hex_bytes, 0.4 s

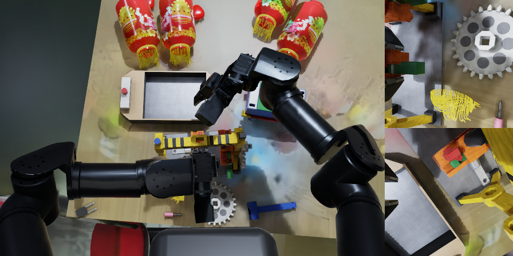R 30 1051 329, -40 91 -7, -78 -30 55, 24. L 20 1058 163, 0 96 26, -100 2 -7, 36. Camera 1162, 0 97 24, 100 0 0

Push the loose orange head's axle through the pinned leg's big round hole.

8047FE8018047FE7FDC3B8038397FB800800800FFF
